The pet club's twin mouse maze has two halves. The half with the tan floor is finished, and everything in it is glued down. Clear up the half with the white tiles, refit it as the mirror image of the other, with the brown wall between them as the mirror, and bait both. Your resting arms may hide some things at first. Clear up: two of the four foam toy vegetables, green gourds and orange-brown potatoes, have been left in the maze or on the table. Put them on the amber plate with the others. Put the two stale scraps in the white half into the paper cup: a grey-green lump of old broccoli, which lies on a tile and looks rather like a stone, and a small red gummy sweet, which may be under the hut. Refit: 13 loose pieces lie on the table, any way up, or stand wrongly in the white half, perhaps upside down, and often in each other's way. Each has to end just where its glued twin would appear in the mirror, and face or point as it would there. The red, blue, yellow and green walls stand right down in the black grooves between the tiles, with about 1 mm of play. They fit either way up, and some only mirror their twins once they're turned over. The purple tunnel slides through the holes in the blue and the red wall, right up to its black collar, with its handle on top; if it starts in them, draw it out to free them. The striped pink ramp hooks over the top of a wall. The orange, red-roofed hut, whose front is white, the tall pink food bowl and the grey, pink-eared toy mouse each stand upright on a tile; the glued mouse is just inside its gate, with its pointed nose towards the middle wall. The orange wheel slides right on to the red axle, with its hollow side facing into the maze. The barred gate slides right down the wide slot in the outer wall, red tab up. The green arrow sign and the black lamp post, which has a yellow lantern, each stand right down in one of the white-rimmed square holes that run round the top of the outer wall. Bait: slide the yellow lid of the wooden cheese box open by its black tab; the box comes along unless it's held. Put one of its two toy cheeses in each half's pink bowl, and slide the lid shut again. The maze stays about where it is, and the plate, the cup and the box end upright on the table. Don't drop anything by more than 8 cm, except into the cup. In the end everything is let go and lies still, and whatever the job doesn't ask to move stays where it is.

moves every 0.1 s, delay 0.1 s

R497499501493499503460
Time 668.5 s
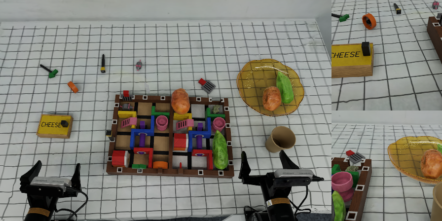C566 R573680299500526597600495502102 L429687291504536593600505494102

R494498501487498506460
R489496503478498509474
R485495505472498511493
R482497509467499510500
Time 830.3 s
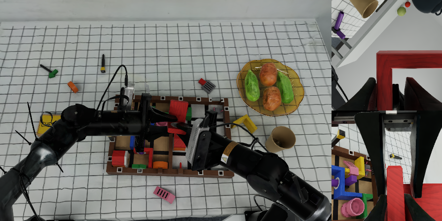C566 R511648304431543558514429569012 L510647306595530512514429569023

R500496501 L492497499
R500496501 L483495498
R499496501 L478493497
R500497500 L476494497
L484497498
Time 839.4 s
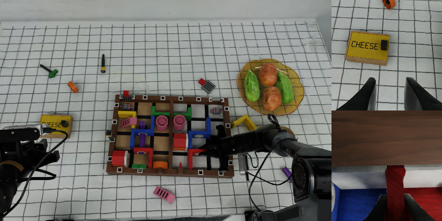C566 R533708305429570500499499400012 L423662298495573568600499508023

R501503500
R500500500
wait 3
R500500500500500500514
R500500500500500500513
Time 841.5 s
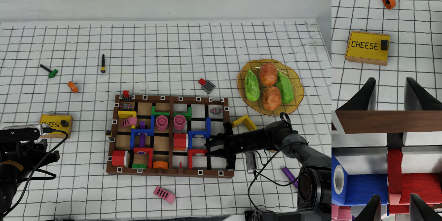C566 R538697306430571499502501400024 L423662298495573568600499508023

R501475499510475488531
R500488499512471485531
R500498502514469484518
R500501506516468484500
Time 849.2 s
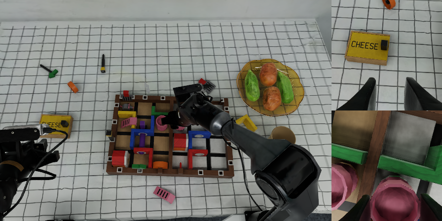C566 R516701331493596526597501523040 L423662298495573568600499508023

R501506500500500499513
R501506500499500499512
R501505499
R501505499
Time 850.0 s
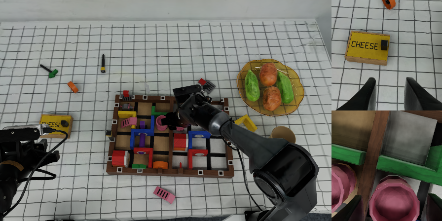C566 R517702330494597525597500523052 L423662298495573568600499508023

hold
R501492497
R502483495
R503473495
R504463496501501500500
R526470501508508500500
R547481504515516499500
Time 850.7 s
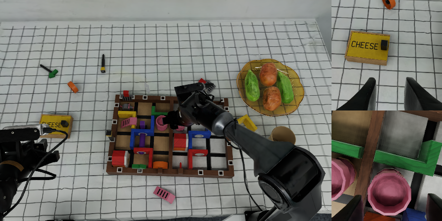C566 R519695329495596526598499522052 L423662298495573568600499508023

R562496502520520501474
R567504501522521502474
R546512501517514503486
R524517502512508503500
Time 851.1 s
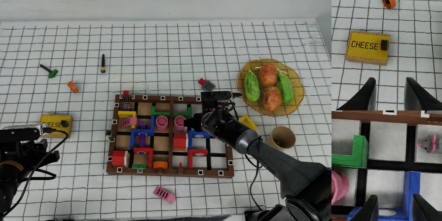C566 R539697328504590544600496500027 L423662298495573568600499508023

R507511504507502503500
R501502504504501503500
R501498504
R501498503
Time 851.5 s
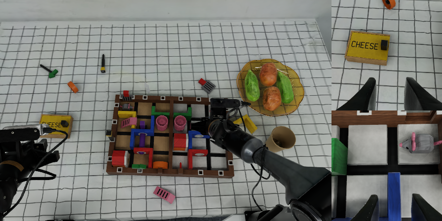C566 R541700329502587549600499497027 L423662298495573568600499508023

R501498502
R501498502
R501498502
R501498501
hold
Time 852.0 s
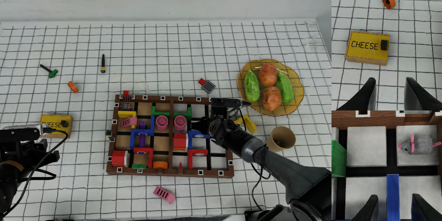C566 R541700329502587549600499497027 L423662298495573568600499508023

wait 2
R499506505501499500500
R499513509
R499518511
R500522511
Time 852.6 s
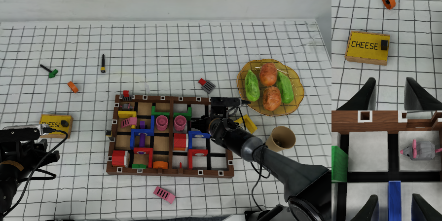C566 R541702332501586551600500498027 L423662298495573568600499508023

R501517506
R501510503
R501505500
R501504499
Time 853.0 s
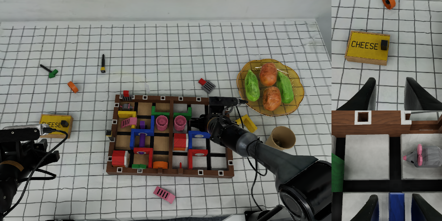C566 R541705333501586551600500498027 L423662298495573568600499508023

R501505499499500499473
R501505499499500499473
R501504499499500499487
R499503498499499499489
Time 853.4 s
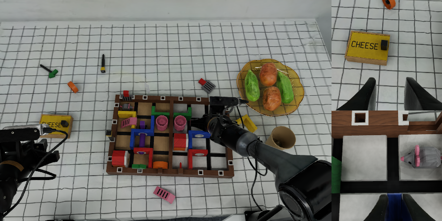C566 R541705334501586551600500498012 L423662298495573568600499508023

R499503498499499499489
R499503499499499499489
R500503499
R500503499
R500503499
R500502499
R500503499
R500503499
R500503499
R500503499
R501494499 L514496505499504494505
R501485499 L529492510499507488505
R501478499 L549486515498512480500
R500471499 L563481517496515475500
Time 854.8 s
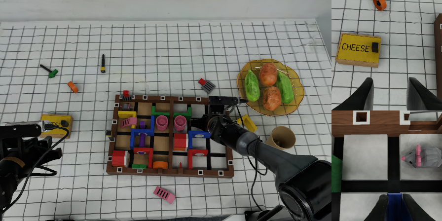C566 R541704333502587549600499499011 L432659302510573567599486501027

R500466499 L571476516495517472500
R500464500 L574473513495518471500
R500464500 L574470510494518471500
R499463500 L573468507494518471500
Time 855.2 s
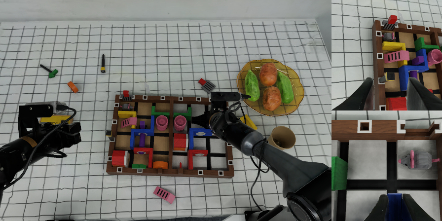C566 R541697333503587549600498499011 L452652308540569561590460486027

R501460498501505505490 L572464504493518471500
R502457496500509508490 L571461502493518471500
R503462491498517515490 L570457500492518470500
R506468487496523520490 L568456498492518470500
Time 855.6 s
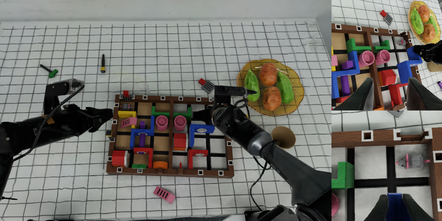C566 R542687332501588547600503491011 L474641312569555546570433476027

R506474483495527525490 L566452496492518469500
R504475482495529527490 L564449494492518469500
R501474482495529528490 L560447493491517469500
R499474481494529528490 L557446492490517469500
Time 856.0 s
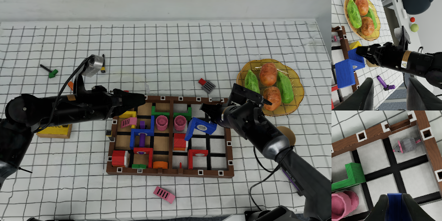C566 R544680326491591541586528457011 L497624313592528527535410474027

R496473481493528529490 L545453492491515474500
R494471481493527530490 L535461492493513478500
R491468481493526531490 L519475492497508487500
R488466481493525532490 L510486493499505493500
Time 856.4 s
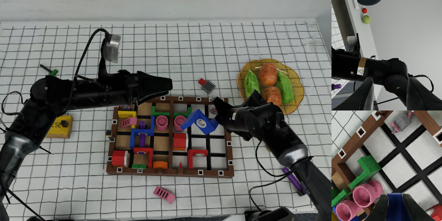C566 R543674321476589538557545431011 L507614314598509517513403478027

R486463481493524532490 L504492493500504497500
R484461481493523533490 L502494493501503498500
R483458481493522534490 L502495493501503498500
R482455481493521534490 L502495493501503498500
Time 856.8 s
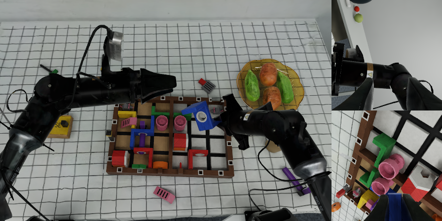C566 R539664316457582539520550416011 L508614314598508516512403478027

R481451479493519535490 L501495493500503498500
R480448478493517536490 L501497495
R479444477494515537490 L500498497
R478441476494514538490
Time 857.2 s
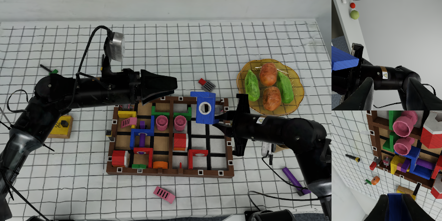C566 R534650310439566543483542411011 L508613312599507514510403478027

R477437475494511539490
R476435474494509539490
R469443480495505536490
R463451488496503532490
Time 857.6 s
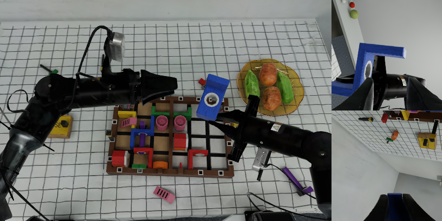C566 R528636305424546546462525411011 L508613312599507514510403478027

R464470497499501521490
R468484504501501512490
R481492504502501506490
R491493503502501504490
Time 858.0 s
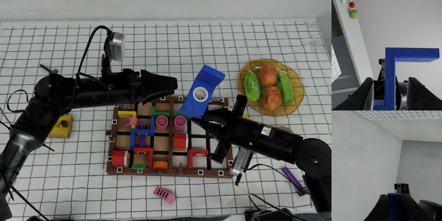C566 R517629304417533545458518411011 L508613312599507514510403478027

R498495501
R499495499
R499494499
R499493499
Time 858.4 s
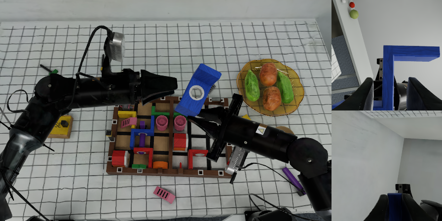C566 R517630305418533546457518411011 L508613312599507514510403478027

R499493498
R499494498
R500496499
R500497500
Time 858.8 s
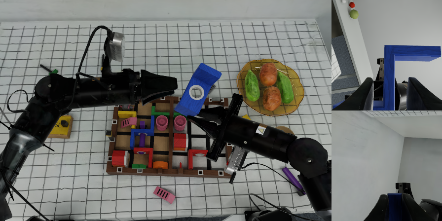C566 R516629305417532546457517411011 L508613312599507514510403478027

R500498500
hold
hold
L511500500
L521500500501499500500
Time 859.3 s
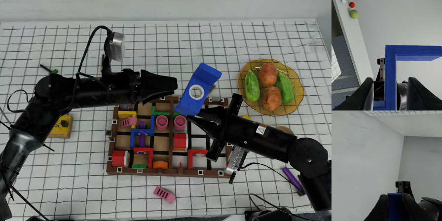C566 R516629305417532546457516411011 L509613312599507513509403478027

L528501503
L530504509
L521506510
L512505508
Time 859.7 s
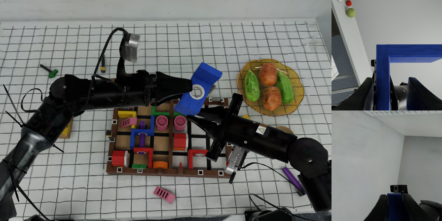C566 R516629305417532546457517411012 L517612311599506513509403476027

L505504507
L503503506
L503504506499499500473
L503504506499499500473
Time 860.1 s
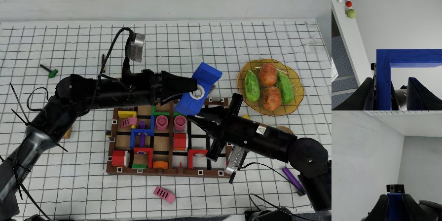C566 R516628305417531547456517412012 L518613312599506513509403476013

L502503504499499500486
R500503499 L501502503499499500489
R500503499 L501502502499499500489
R500502499 L501501502499499500489
R499502499 L501501502
R499502499 L501501502
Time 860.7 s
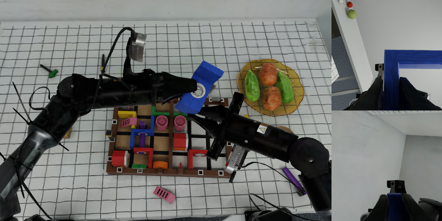C566 R517628306418531547456517412012 L518613312599506513509403476012

R499502499 L500501502
R499501499 L500501502
R499501499
R499501499
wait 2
R499501498500500499514
R499501498500500500512
R499501499500500500509
L499499498
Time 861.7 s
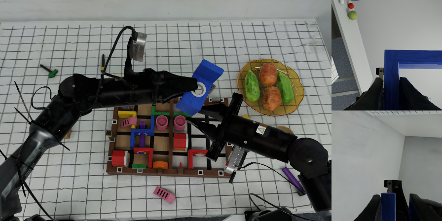C566 R516629305418532547457518412023 L519614313599507515510403478012

L499499497
L499499497
R507497497 L499499498
R513495493 L499499498
R516494490 L499499498
R517492488 L499499498
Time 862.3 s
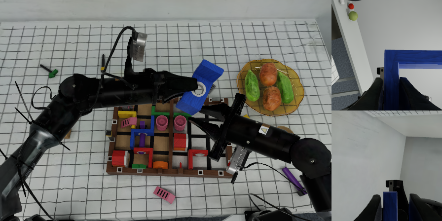C566 R519629304418533546457516411023 L519614313599507515510403477012

R512493491 L499499498
R507494496
R503495499
R503495500
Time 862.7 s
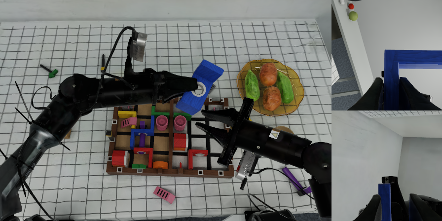C566 R521628302417533545457515411023 L519614313599507515510403477012

R503495501
R503495500
R502495500
R501496500
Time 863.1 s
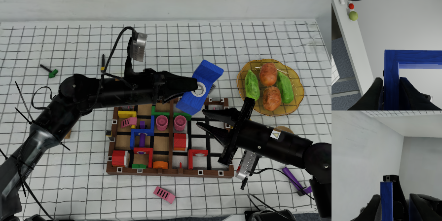C566 R522627302417532546457516411023 L519614313599507515510403478012

R500497500
R500498500
hold
hold
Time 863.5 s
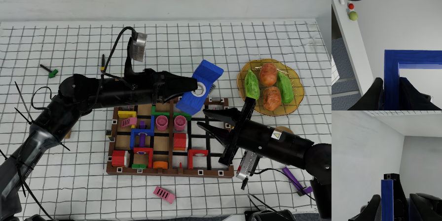C566 R522627302417532546457517411023 L519613313599506515510403477012

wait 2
R504504502505499494500
R509508504510499488500
R516515507516498480500
R521520509520498474500
R524523509522496470500
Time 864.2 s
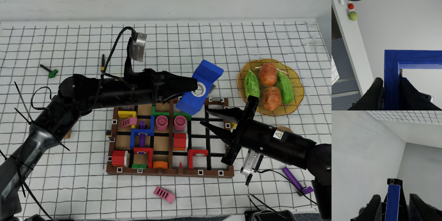C566 R526630304423538551464541416023 L519613313599506515510403477012

R525525509522496468500
R527526508521495467500
R528527507520494466500
R531527507519494466500
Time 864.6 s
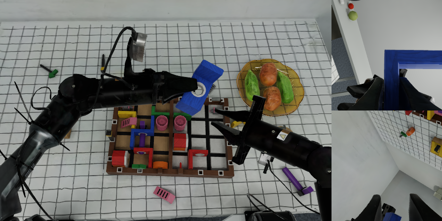C566 R534635307434548558488570429023 L519613313599506515510403477012

R531526506517493465500
R532526504515492465500
R532525503514491464500
R533525502513491464500 L507512501506503505490
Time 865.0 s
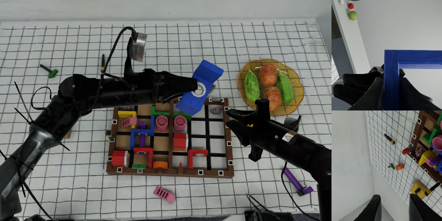C566 R543640309446556563516581443023 L519613313599506515510403477012

R533525501512490463500 L514524502512505511490
R535524500510490463500 L522541504521509518490
R536522500509489462500 L528555506527512523490
R536521499507489462500 L528563507530515525490
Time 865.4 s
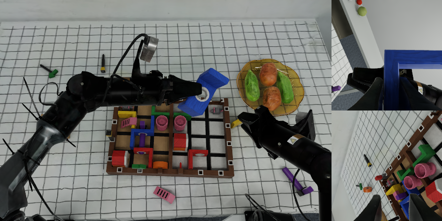C566 R554646309464564568557573461023 L525625314597522507523413457012

R536521497505488462500 L526566507531517525490
R537520495504488462500 L523566507531518525490
R538519495502487462500 L521566507531519524490
R538518493500487462500 L518565508530520523490
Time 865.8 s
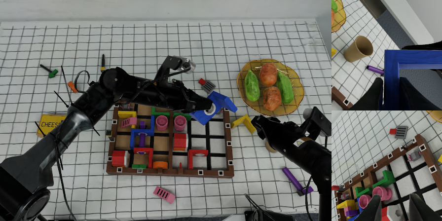C566 R564650309479569569582551474023 L531643315590544500532435431012

R537517492499486462500 L516565509530521523490
R537517490497486463500 L513564510530522523490
R537517489496486464500 L511564510529523522490
R528523491496490474500 L508563511529524522490
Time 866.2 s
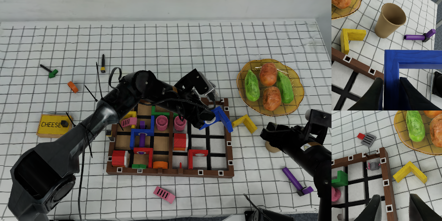C566 R576654306498573568599511491023 L535666317573568495521471407012

R518530494496494483500 L507563512528525522490
R510524497498498491500 L505562512524522519490
R507513500500500495500 L504562511520519516490
R505505501500500496500 L502554508513512509490
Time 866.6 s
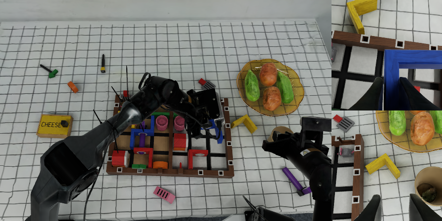C566 R578660305503575566600502494023 L535683319557582496503493400012

R504503501 L503545508508506504490
R504503501 L503528506505502501490
R504503501 L503515505
R503503501 L504507503
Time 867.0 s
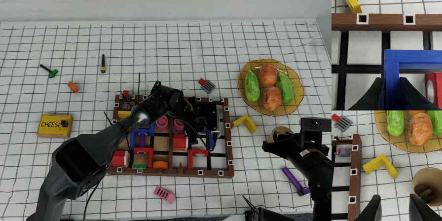C566 R579660305504574567600500494023 L535694321553584497497499400012

R502502501 L504504503
L504504502
L504504502
L503504502
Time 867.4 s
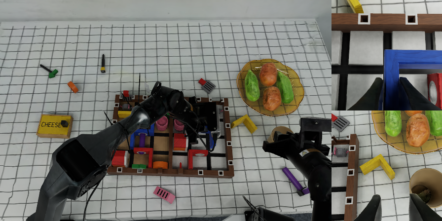C566 R579660305505574567600499494023 L535694321554584498497500400012

L502503501
hold
hold
hold
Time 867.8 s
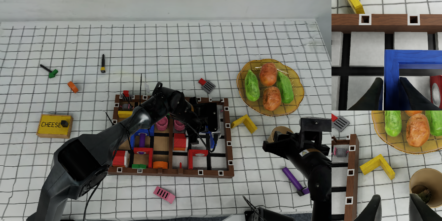C566 R579660305505574567600499494023 L536695321554584499497500400012

hold
L498500500
L497500499499499500490
L497507499
L498512500
L498515502
L499517502
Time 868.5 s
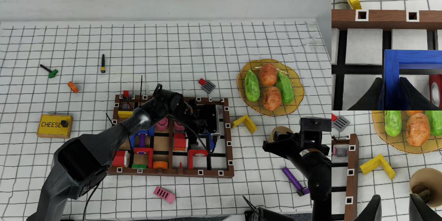C566 R579660305505575566600499494023 L535698321554584498498499400012

L498519502
L497519503
L497513503
L498507503
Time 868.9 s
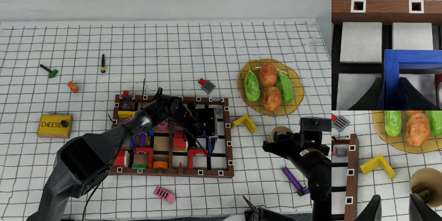C566 R579660305505575566600499494023 L535704320554584498497500400012

L498502502
L498500502
L498500502
L498500502
L498500501
L498500501
L498500501
hold
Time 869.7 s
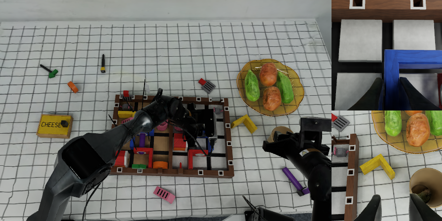C566 R579660305505575566600499494023 L535704321554584498498499400012

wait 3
L499500501
L497500502
L498500502
hold
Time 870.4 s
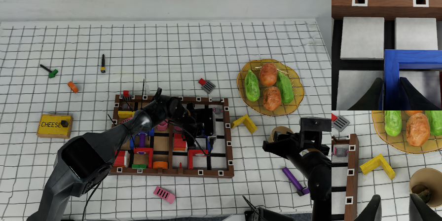C566 R579660305505575566600499494023 L534704322554584498498499400012

L500502500
L501505499
L501506499
L501508500
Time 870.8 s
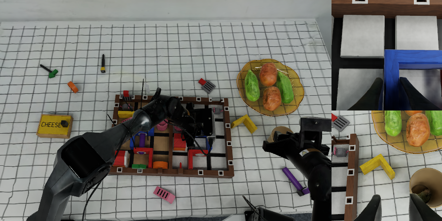C566 R579660305505575566600499494023 L534705321554584498498499400012

L501510501
L501510500
L501508500
L500505500
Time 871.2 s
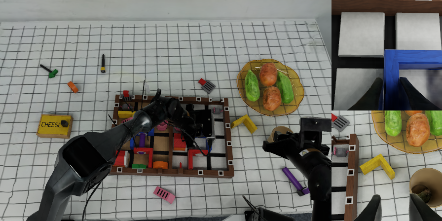C566 R579660305505575566600499494023 L534707321554584498498499400012

L500503500
L500503500
L500503500
L500503500
L500503500
L500503500
L500503500
L500503500
L500503500
L500502500
L500502500
L500502500
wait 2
L500501500500499500514
L500501500500500500513
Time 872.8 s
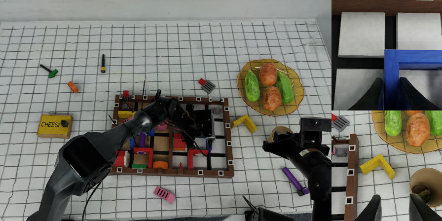C566 R579660305505575566600499494023 L534707322555584499499500400018

L500501500500500500511
L499502496
L499501496
L499501496
L499501497
L499501498
L499501498
L499501498
L499501498
L499501498
L499501498
L499501498
L499501498
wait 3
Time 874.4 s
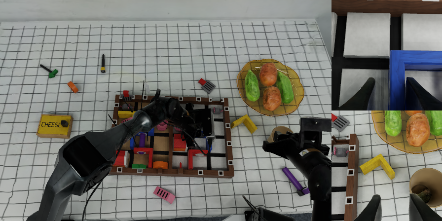C566 R579660305505575566600499494023 L535707323555583500499501400024

R512510497497507502507 L493491499
R525519495493515503507 L487481499
R540533488488524505500 L482466503500498501500
R550542482485531506500 L481451511502495500500
R553545473484535507500 L466442522504487499500
